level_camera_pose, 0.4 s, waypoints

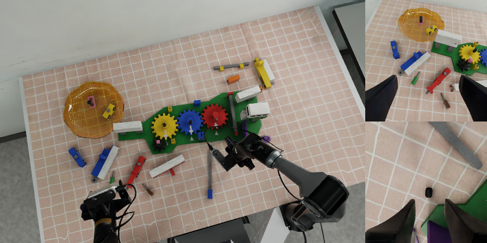R 204 1122 159, -2 100 -1, -63 0 78, 40. L -232 930 25, -18 70 69, 93 -11 34, 89. Camera 1180, 0 97 26, 100 0 0
R551780290498600499437500578040 L442733256482570569593489534089

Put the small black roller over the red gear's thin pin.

R551791289498600499443500582039 L442732256482570569593489534090
